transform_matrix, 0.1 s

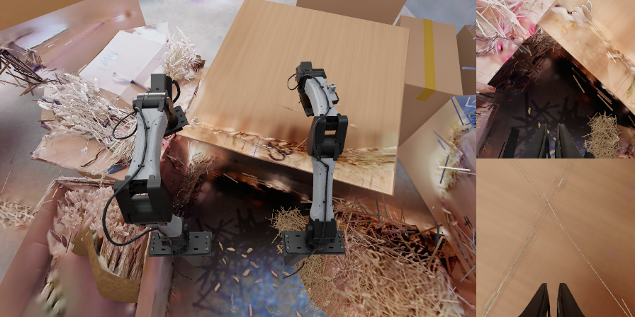R 511 -291 580, 12 -42 -90, -98 -18 -5, 9. L 339 242 718, 37 1 -93, 39 -91 14, 8. Camera -177 44 1455, 47 -1 -88, -1 -100 1
right matrix: 0.137 -0.983 0.124 0.511 -0.888 -0.177 -0.425 -0.291 0.439 -0.052 -0.897 0.580; gripper: 0.009
left matrix: 0.845 0.390 0.366 0.339 0.415 -0.910 0.012 0.242 0.337 0.142 -0.931 0.718; gripper: 0.008

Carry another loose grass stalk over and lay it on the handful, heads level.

right matrix: -0.230 -0.970 0.080 0.509 -0.778 0.134 -0.614 -0.364 0.585 -0.203 -0.785 0.585
left matrix: 0.845 0.390 0.367 0.339 0.415 -0.910 0.012 0.242 0.338 0.142 -0.930 0.718; gripper: 0.009
